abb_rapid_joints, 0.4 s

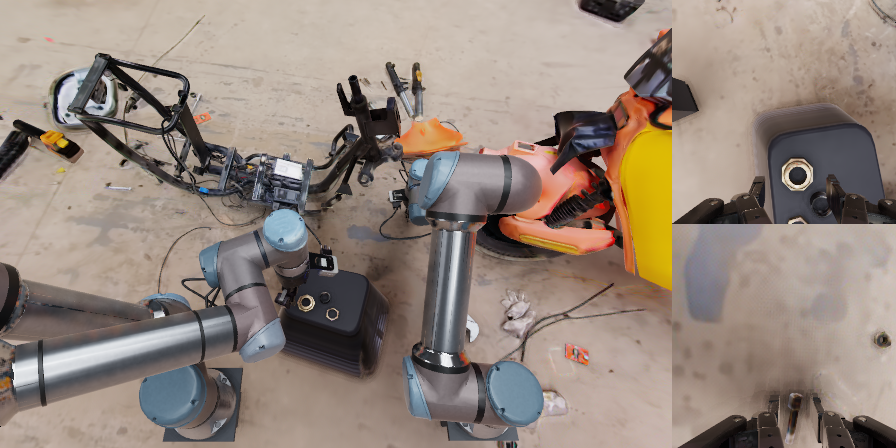R joints 85 -35 98 -159 -93 82, 658 -268 17, 9 -6 -99, 99 6 9, 30. L joints 24 -110 138 -118 -90 -312, 242 112 322, 0 0 -100, 92 -40 0, 57. Camera -91 31 1201, 51 -2 -86, 0 -100 2
T_ROB_R: MoveAbsJ [85.1,-35.4,98.5,-158.5,-92.5,81.9], vmax, fine, tool0;
T_ROB_R: g_MoveTo 30.3;
T_ROB_L: MoveAbsJ [23.8,-110.4,138.3,-117.5,-89.6,-312.1], vmax, fine, tool0;
T_ROB_L: g_MoveTo 57.1;

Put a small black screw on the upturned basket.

T_ROB_R: MoveAbsJ [85.3,-36.3,98.9,-158.0,-92.5,82.1], vmax, fine, tool0;
T_ROB_R: g_MoveTo 0.0;
T_ROB_L: MoveAbsJ [34.3,-128.8,126.8,-87.8,-89.6,-301.6], vmax, fine, tool0;
T_ROB_L: g_MoveTo 57.5;
